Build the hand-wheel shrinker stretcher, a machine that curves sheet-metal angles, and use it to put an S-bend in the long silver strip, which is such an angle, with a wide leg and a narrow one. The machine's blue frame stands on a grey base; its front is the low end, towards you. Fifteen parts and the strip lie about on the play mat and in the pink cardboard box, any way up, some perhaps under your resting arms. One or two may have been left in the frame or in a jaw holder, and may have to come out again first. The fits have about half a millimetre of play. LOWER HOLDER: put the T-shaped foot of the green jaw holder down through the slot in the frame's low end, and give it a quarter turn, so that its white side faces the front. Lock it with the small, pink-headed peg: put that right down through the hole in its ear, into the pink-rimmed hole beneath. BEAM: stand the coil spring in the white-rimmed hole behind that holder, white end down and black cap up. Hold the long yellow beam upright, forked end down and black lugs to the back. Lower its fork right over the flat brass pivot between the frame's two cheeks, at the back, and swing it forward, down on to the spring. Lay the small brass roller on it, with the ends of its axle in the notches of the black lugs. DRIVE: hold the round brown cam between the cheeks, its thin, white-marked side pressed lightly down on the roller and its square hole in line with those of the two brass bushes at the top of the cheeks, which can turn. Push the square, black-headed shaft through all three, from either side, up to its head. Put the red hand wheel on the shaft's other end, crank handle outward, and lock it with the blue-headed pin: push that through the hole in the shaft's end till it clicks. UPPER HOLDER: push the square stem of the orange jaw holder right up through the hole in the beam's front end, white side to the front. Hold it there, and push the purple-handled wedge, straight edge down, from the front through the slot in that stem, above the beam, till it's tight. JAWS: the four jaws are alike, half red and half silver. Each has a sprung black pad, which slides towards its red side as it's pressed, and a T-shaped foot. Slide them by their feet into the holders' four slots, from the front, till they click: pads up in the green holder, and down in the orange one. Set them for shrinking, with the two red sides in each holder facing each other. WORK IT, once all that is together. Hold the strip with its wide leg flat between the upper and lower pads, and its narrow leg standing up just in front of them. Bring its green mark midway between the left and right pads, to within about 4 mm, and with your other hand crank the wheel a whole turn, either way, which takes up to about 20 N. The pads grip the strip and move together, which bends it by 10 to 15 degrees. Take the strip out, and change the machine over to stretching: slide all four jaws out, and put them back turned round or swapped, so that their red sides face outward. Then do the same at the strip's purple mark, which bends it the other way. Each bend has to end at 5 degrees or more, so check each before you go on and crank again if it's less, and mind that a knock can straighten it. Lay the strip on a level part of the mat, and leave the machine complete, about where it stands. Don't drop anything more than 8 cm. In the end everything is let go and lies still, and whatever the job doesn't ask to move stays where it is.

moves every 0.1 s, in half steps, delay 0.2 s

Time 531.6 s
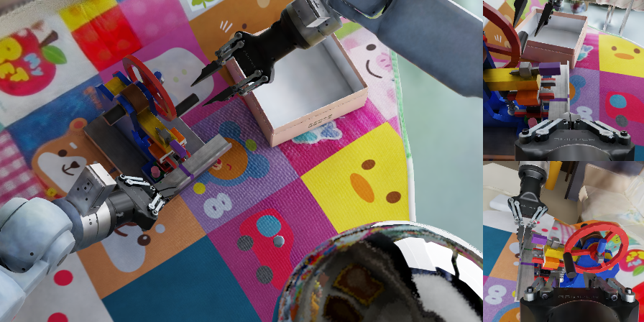C567 R488735379421550465446471579035e617692347 L483753345551571549569500428003e401671234

R493506497
R495504497
R491506496
R489506495
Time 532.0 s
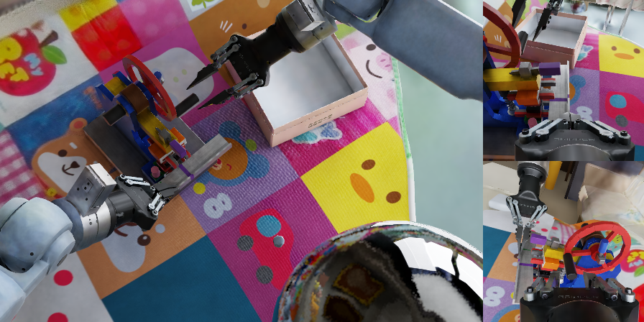C567 R487736378421550465446471579035e616693347 L483753345551571549569500428003e401671234

R489506495
R493504497
hold
R500500500500502500465
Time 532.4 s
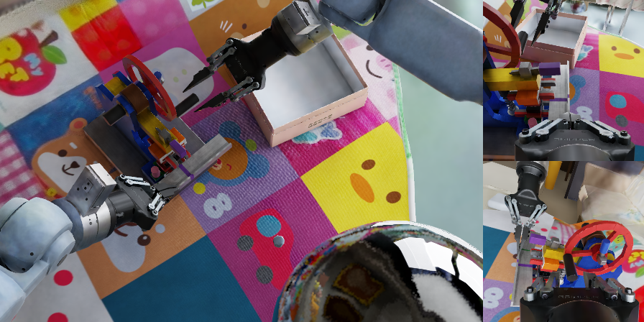C567 R485737377421550464446471579035e616693347 L483753345551571549569500428003e401671234

R499498502500502500465
R500498500500500500476
R501498503500500500483
R501498503500500500483
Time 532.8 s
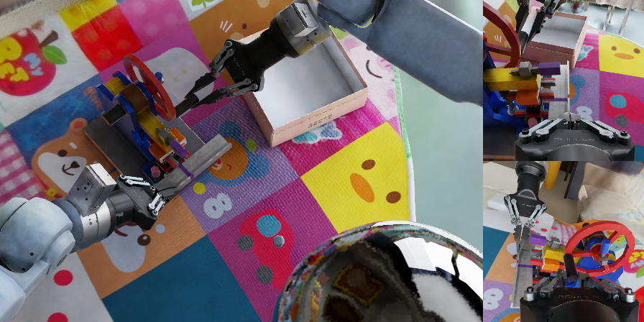C567 R485738377421550465446471579018e615693347 L483753345551571549569500428003e401671234

R499498502500500500483
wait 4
L492500507
L486498516
L479498521
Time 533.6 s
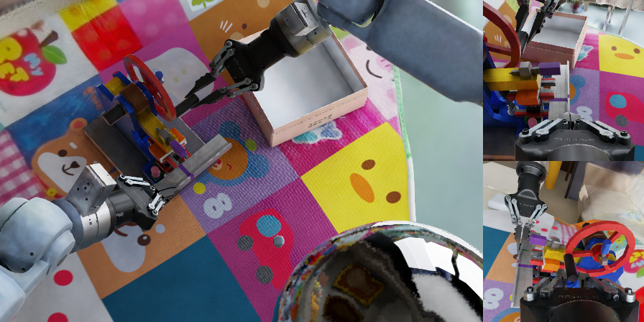C567 R485738377421550464446471579018e615693347 L483753345551571549569500427003e401671234

L483500523
L489502515
L490500513
L490500513
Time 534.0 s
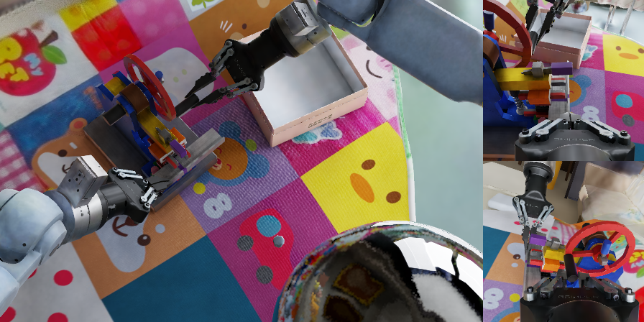C567 R485738377421550464446471579018e615693347 L479753348551571549569500428003e401670236

L489500515
L493500510
L495502511
L495504511
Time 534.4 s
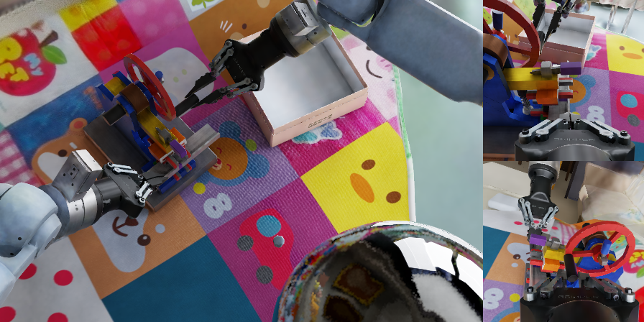C567 R485738377421550464446471579018e615693347 L477753350551571549569500428003e401670237

L492504512e500492513
L494504508e499490511
L498502504
hold
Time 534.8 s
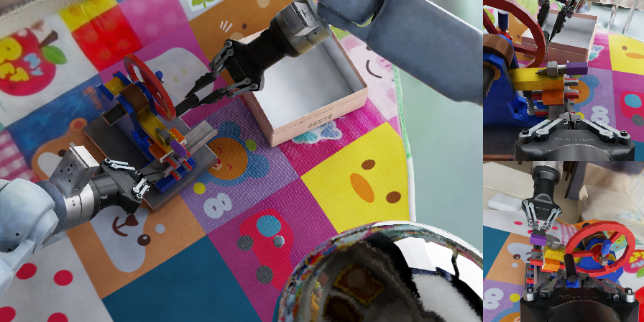C567 R485738377421550464446471579018e615693347 L476753352551571549569501427003e401670238

hold
hold
hold
hold
hold
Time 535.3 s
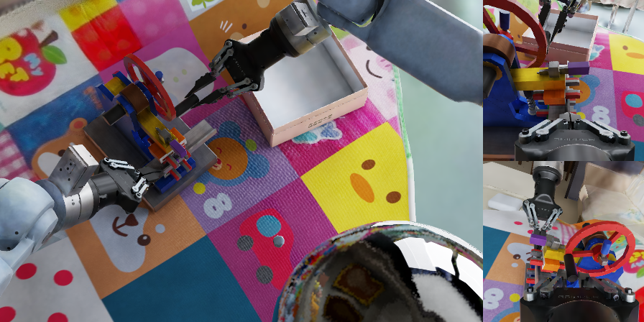C567 R485738377421550464446471579018e615693347 L476754352551571549569500427003e401669238

hold
R500480500
R501462498
R496446503
R492442507
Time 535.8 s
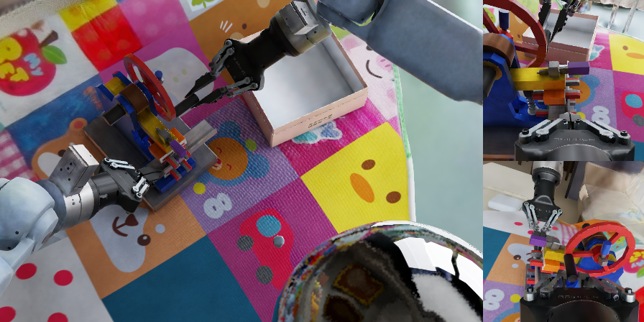C567 R485735376422551464446472579018e615692348 L476754352551571549569500428003e401669238

R484442515
R479446521
R472458527
R471468529
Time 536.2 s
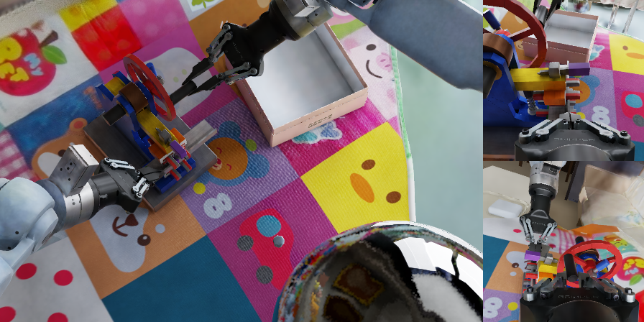C567 R483725378421550464446472579018e614689350 L476754352551571549569500428003e401669238

R469480530
R469486530
R469494530
R469500530
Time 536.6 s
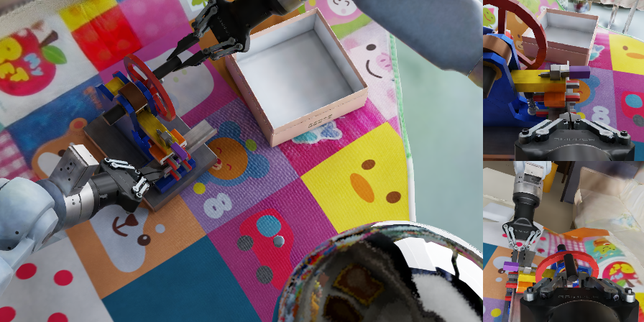C567 R477720385421550465446471579018e606687353 L476754352551571549569500428003e401669238

R472506527
R473510525
R477512520
R478514519e479490508
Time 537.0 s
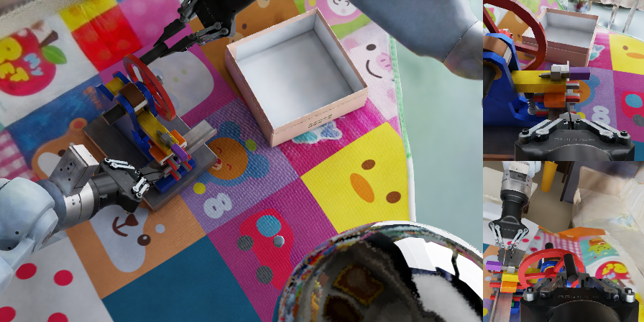C567 R472720390422550464445471579018e599686356 L476754352551571549569500428003e401669238

R481516518e483488508
R481518518
R484518515
R486516511
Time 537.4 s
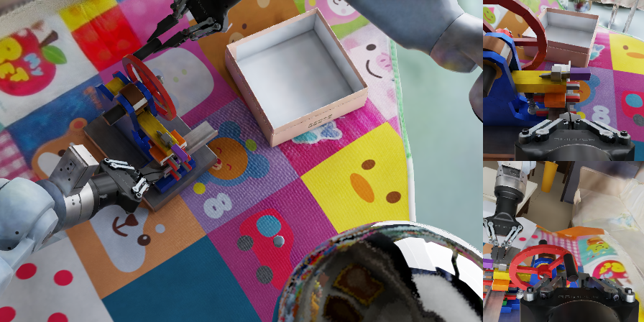C567 R470722393422550463445471578018e594685357 L476754352551571549569500428003e401669238

R489516510
R488518512
R488520512
R489520510
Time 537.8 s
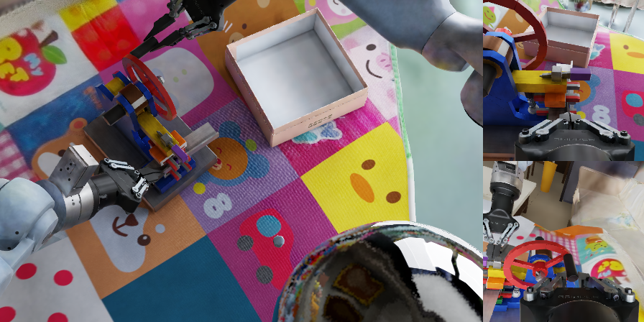C567 R468724394421550463445471579018e592685358 L476754352551571549569500428003e401669238

R489522510e494494504
R489522508e495494502
R492522507
R492522507
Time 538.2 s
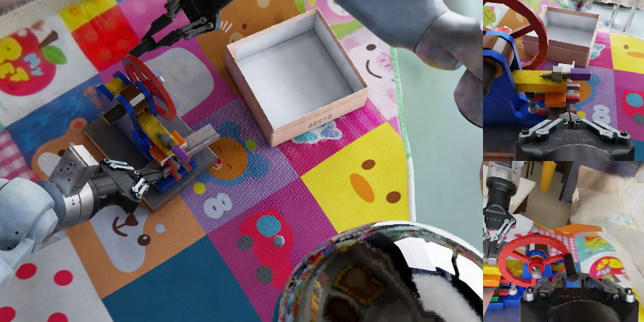C567 R467726396421550464445471579018e590684358 L476754352551571549569500428003e401669238

R493524506
R494522504
R494526504
R494528504
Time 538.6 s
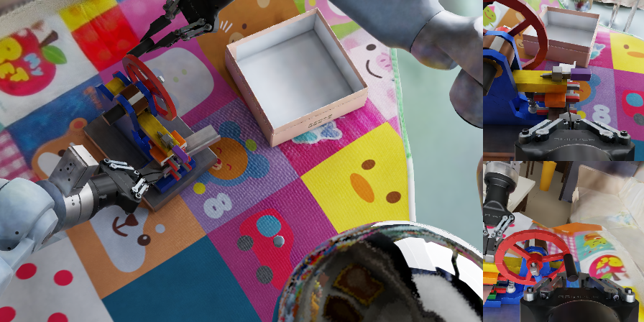C567 R466728396421550464445471579018e588684358 L475754352551571549569500428003e401669238

R496528503
R496528503
R497532501
R498536499e500502500
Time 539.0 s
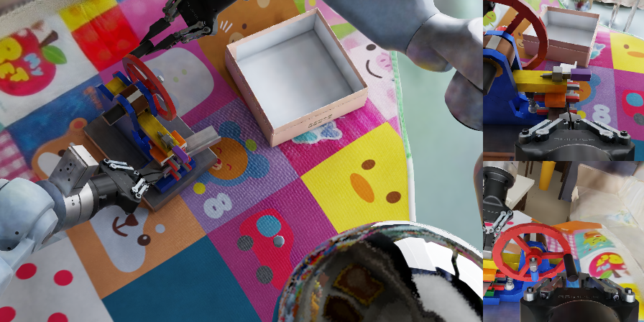C567 R466731397421549464446471579018e587685358 L475754352551571549569500428003e401669238

R502544496e505504498
R506548492
R511550485
R518556480
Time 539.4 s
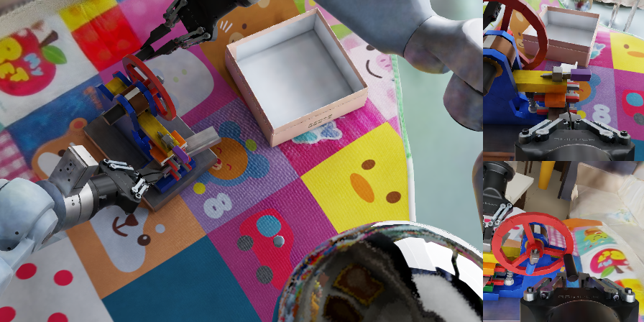C567 R466735397420549464446470579018e587686357 L475754352551571549569500428003e401669238

R524554472
R526542468
R529530465
R533526458
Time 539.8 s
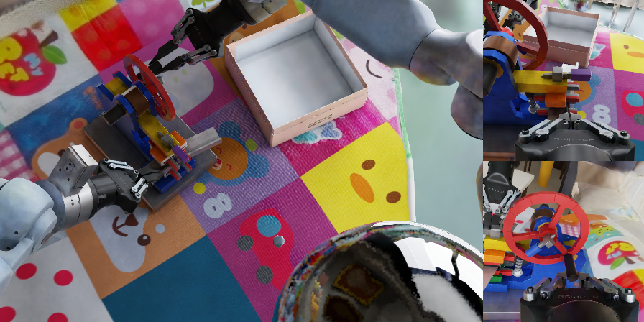C567 R469744394420550465447471580018e592689356 L475754352551571549569500428003e401669238

R533514458
R535506459 L498506499
R532496460 L496506498
R531488462 L494506499
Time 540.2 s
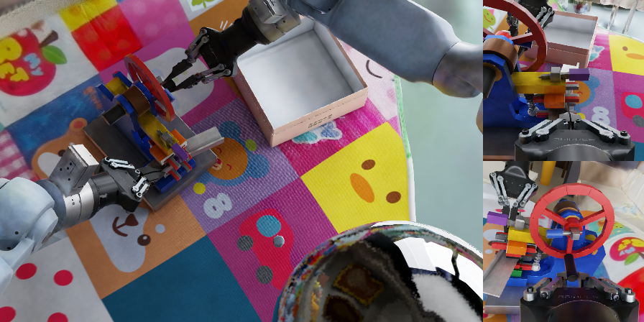C567 R476748387421550465446471579018e601691353 L476753352551570549569500427003e401669238

R529478465 L492508498
R529472467 L490510498
R522464473 L488512497
R519458478 L488514497
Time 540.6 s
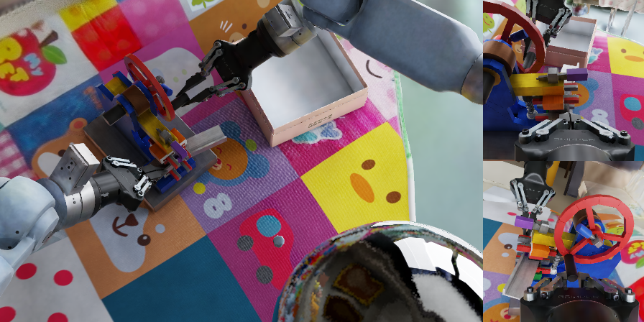C567 R481745380421551464446472579018e610689351 L477752352552570549568500427003e401669239

R515452483 L488514497
R510448487 L491512496
R504464495 L493510497
R500482500 L493510497
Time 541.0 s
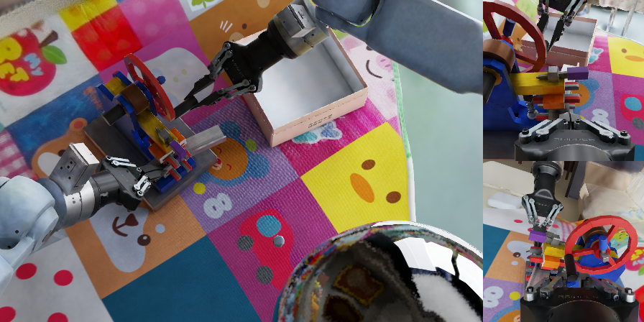C567 R485738376422551464446472579018e616687350 L477752352552570549568500427003e401669239

R499492502 L493510497
R499492502 L493510497
R499492502 L493510497
R499494502 L495508497
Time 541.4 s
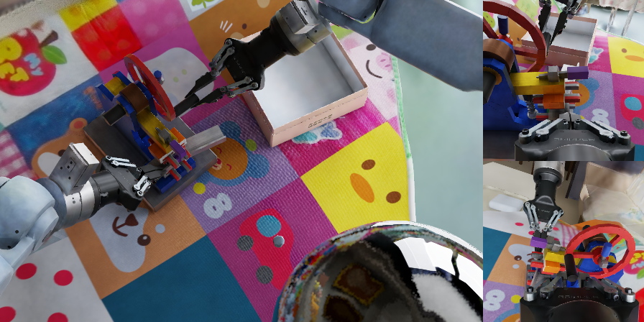C567 R485736376422551464445472579018e617686350 L477753352552570549569500427003e401669239

R499496502 L496506498
R499496502 L496504498
L496504498
L498504499
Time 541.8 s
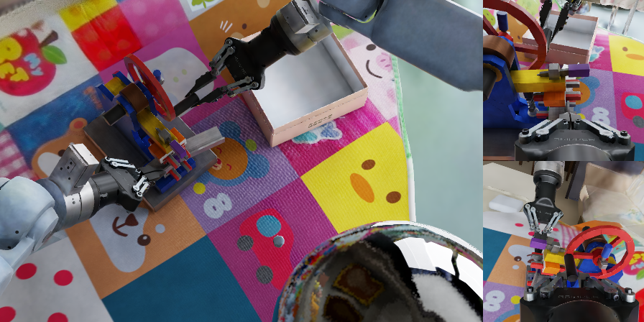C567 R485735376421550464446471579018e617686350 L476753352551571549569500428003e401669238

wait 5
L502500496
L503498495
L514498484
L523498475
L527498471
L523498473
L519496478
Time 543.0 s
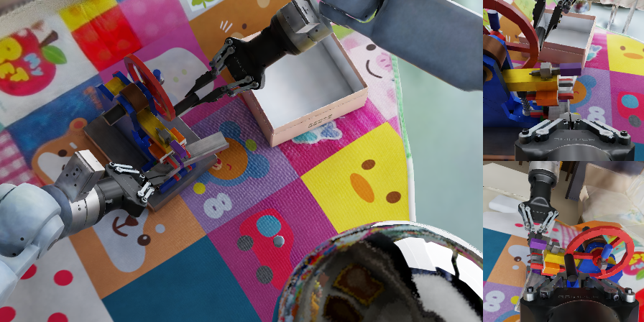C567 R485735376421550464446471579018e617686350 L479753349551571549569501428003e401669237

L512496488
L509496491
L509498491
L512498488
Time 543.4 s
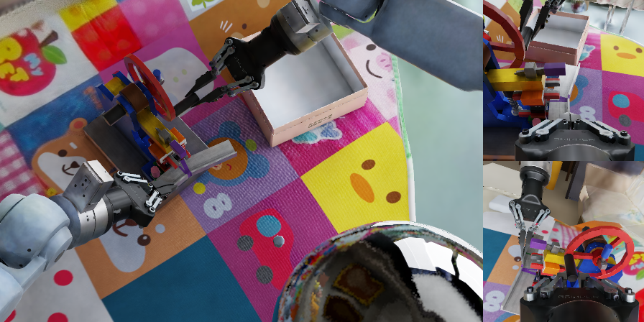C567 R485735376421550464446471579018e617686350 L482753346551571549569501427003e401669235

L512498488
L510496487
L510498489
L505498494
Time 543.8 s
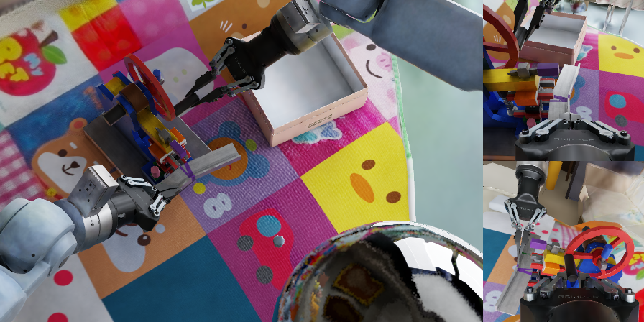C567 R485735376421550464446471579018e617686350 L483753344551571549569501427003e401669235

L503498495e498490504
Le498490504
L500496500
L501494503
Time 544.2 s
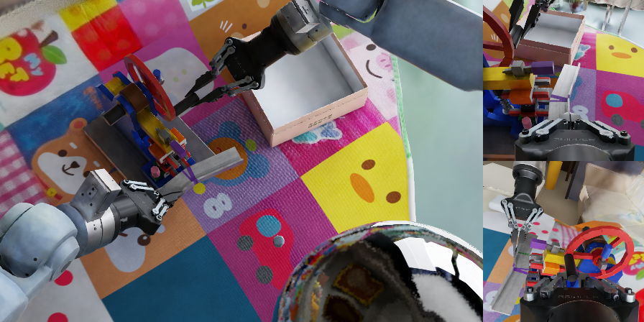C567 R485735376421550464446471579018e617686350 L484754343551571548569500427003e401669235

L502496501
L502496501
L502496501
L502496501
L502496501
L500496500
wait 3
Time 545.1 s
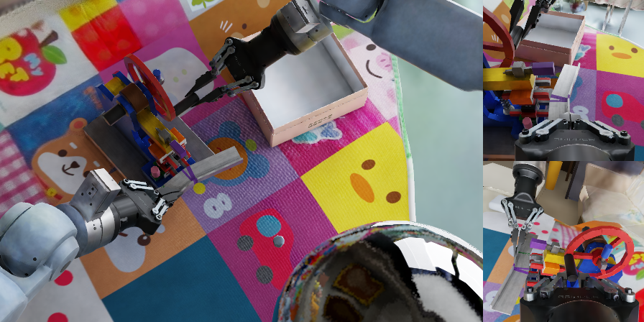C567 R485735376421550464446471579018e617686350 L484753343551571549569500428003e401668235

R499500502500502500519
R499500502502502501519
R499500497500500500516 L507496485501504498498
R503508488499496497505 L516492470502506496498
R513506491 L514524471
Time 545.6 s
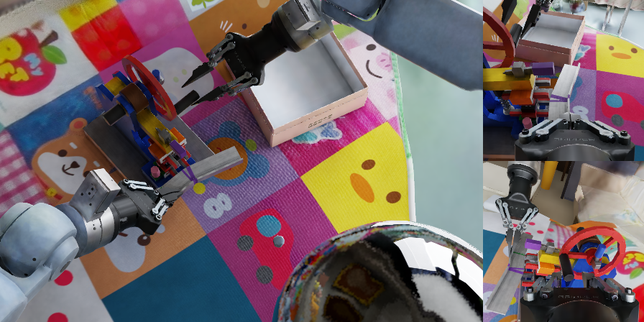C567 R484734378420549467448470580035e618685350 L485753342552570548568500427003e401668234

R522502495 L510558478501504498498
R523502498 L507570481
R527500499 L501564489
R531498499 L500554496
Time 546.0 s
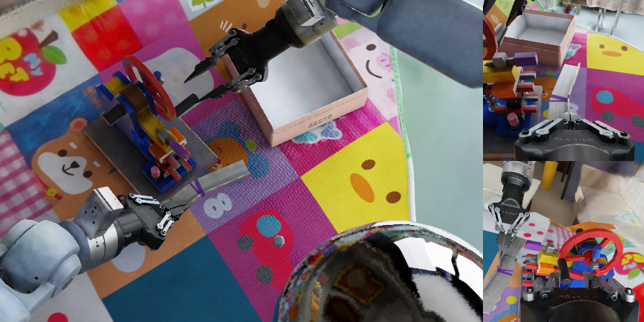C567 R487732379420549466448470580035e619684349 L487760338555569548566499425003e401670233

R532498502 L499548497500502500498
R526502497 L499540497
R520504494 L497532496e505522503
R519506493 L499526497e504520500
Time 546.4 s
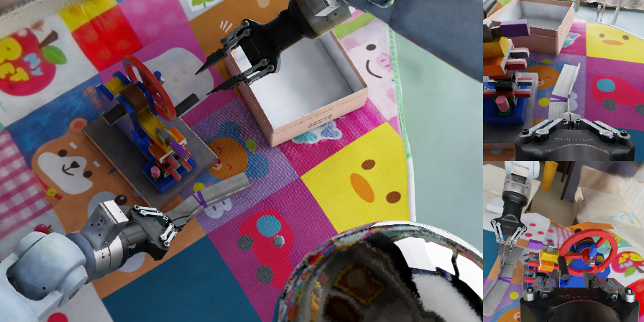C567 R491729381420549466448470580035e621683349 L487768337556568548566499425003e402673235

R513508491 L500514500
R510512489 L499512502
R506514487 L498512504
R506514487 L499514502
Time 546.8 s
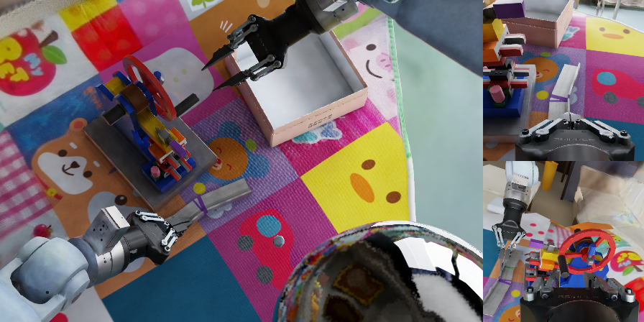C567 R493728382420549466448470580035e622682349 L487771337556568547566499425003e402676235

R506514487 L500516500
R504512491 L500518500
R503510495 L500516500
R502506496 L498510499
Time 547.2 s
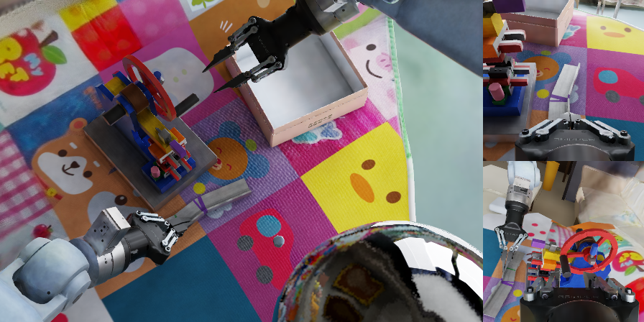C567 R493728381420550465447471580035e622682348 L487773337556568547566499425003e403676236

R502506496 L500506500
R502506496 L500504500
R502506496 L497504501
R502506496 L498504499
R501504498 L500504500
R499502497
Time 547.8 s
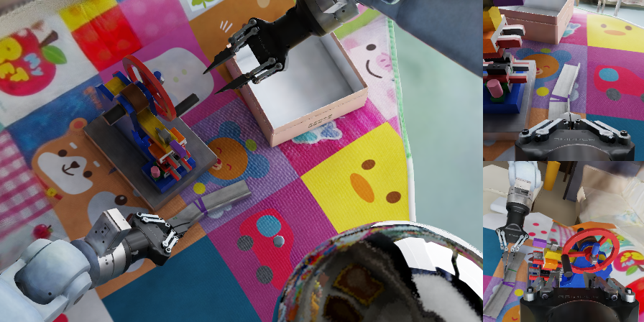C567 R494729381421550465447471579035e622682348 L487774337555568547566499425003e403677236

L500504500
L500504500
hold
hold
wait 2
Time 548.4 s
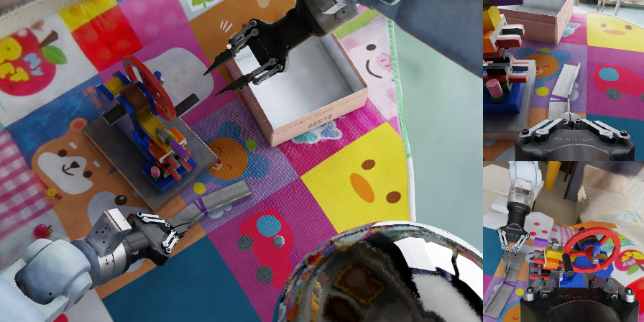C567 R494729380421550465446471579035e623682348 L487775337555568547566499425003e403677236

R525490512 L498502499500500500517
R551478524 L498502499500500500517
R566470539 L500500500500500500514
R539478529 L500500500500500500505
R539478525
R552472526 L500498500
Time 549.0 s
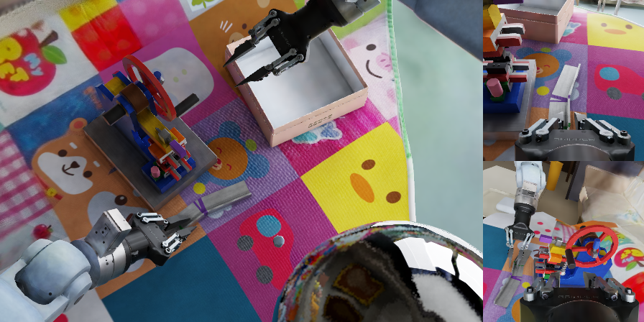C567 R503726385421551465446471579035e627679347 L487775337555568548566499425018e403677236

R566468542
R540478528
R539480525 L497490496
R552474526 L495480496
